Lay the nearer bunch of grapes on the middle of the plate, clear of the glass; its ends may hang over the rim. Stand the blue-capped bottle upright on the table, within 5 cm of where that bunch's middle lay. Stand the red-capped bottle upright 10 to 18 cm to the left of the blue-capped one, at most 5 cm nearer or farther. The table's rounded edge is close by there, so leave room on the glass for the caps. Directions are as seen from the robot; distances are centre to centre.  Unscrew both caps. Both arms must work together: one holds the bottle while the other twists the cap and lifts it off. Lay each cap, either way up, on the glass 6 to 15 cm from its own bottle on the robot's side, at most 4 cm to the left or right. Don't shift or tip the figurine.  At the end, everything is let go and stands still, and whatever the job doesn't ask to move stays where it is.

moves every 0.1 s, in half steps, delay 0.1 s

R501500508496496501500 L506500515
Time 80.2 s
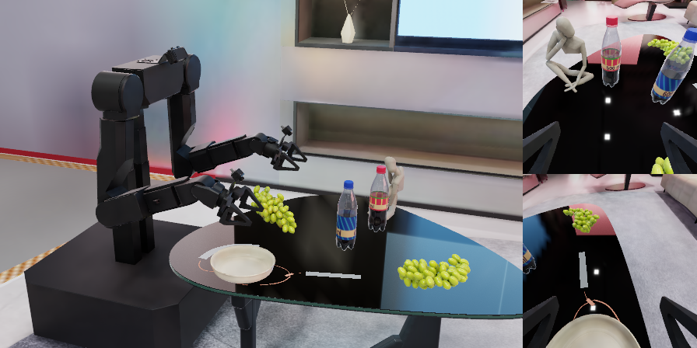C521 R495677633587538469466501406099e381686661 L534675740587537468466499406099e428686790

R503504520495490504500 L512498527
R502504535488482507500 L522498554
R504502545484476508500 L529500572
R502502563479466512500 L530504581
R502502574473460514500 L528506575
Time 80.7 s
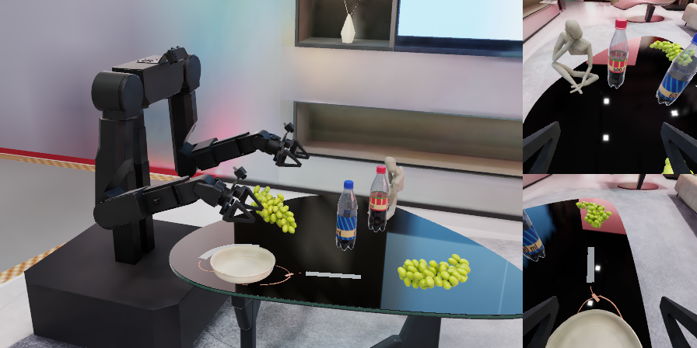C521 R496678640589541478480491402099e380685657 L537674748587536466465498406099e430685796

R502502580469454516500 L525508568
R506500585469452516500 L521510563
R510494586469450514500 L512510538
R514488589468450512500 L506510521
R512494589469450514500 L502508506
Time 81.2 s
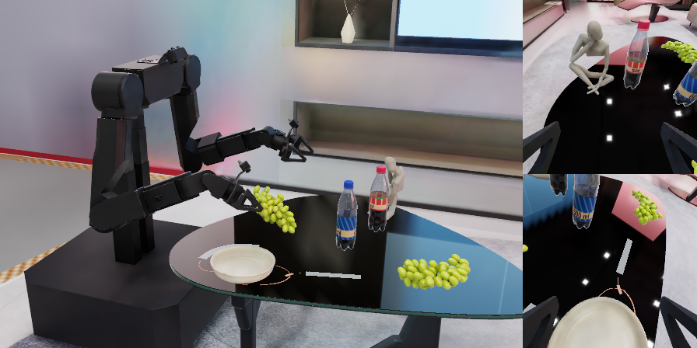C521 R496681659585553502523467408099e383681644 L541674760587536467465499406099e431682804

R511498594469450514500 L501508504
R511500594471452513500 L501508504
R511506598471450515500 L500506504
R511512598472450517500 L500506504
R514518597472452517500 L500504504
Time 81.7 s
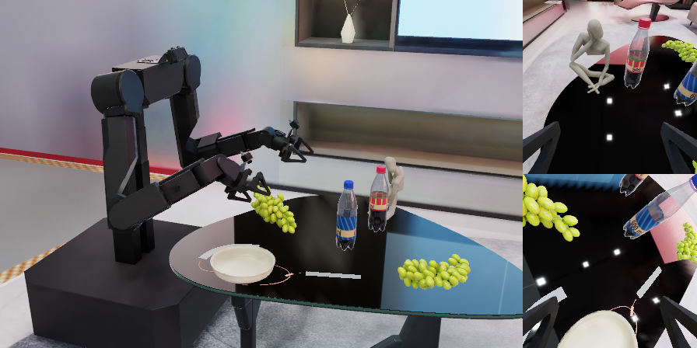C521 R496682681571568519563451440099e400676636 L541674760587536468466499406099e431682804

R515520603472452517500
R513522610473450519500
R514522608471452519500
R515524605471452519500
R514526606473452519500
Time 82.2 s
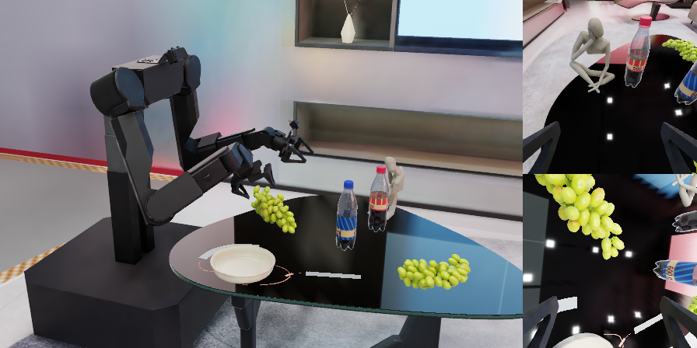C521 R498686704549584524587453486099e426670639 L541675761587537468466499406099e431682805

R513528600473456519500
R510524586476464515500e609436541
R510522573478468515500e600428535
R508516546479474508500
R510516533486486507500
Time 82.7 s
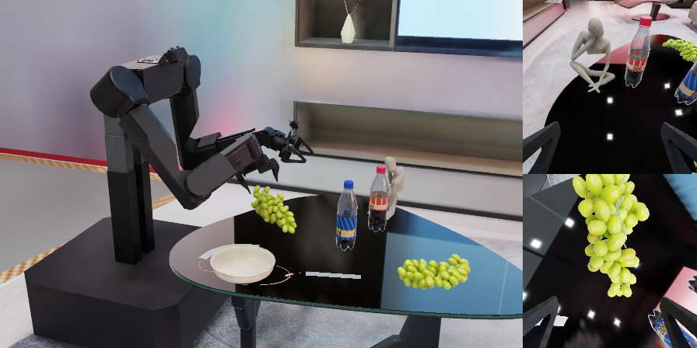C521 R499690725530593520590465525099e450658649 L541675761587537468466499406099e431682805

R501510525493492505500e533470515
R501506515e524474502
R506500500
hold
R500504500
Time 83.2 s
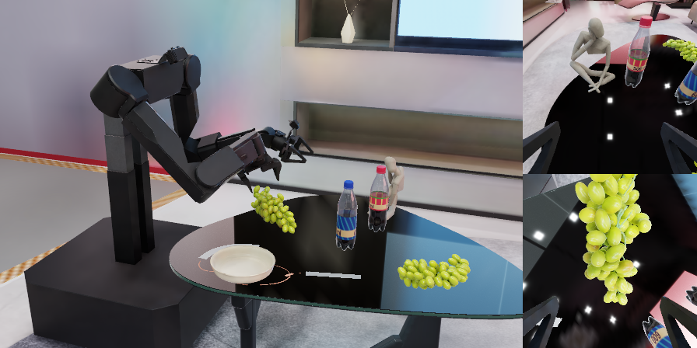C521 R500691729528595518590468531099e457653652 L541675761587537468466499406099e431682805

R500504500
hold
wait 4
R502516506
R502532510
R505556509
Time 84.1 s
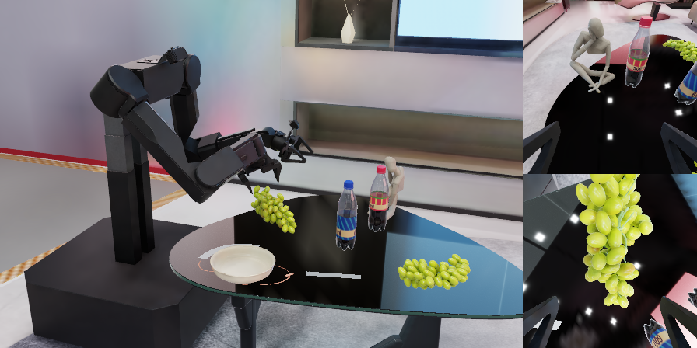C521 R501693729527595518590468531099e457653653 L541675761587537468466499406099e431682805

R501568521e502504518
R499572520e506502521
R505564509494496502500
R512554508
R511552513
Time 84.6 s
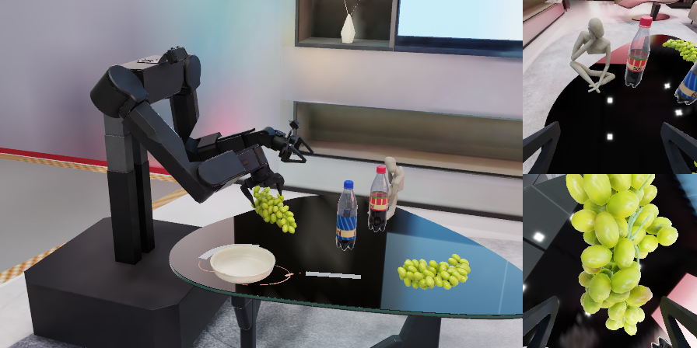C521 R503707732527595518590469531099e457654656 L541675761587537468466499406099e431682805

R510550511
R509548507
R504530505498502501460
R499514503498500501460
R496504506500500500460
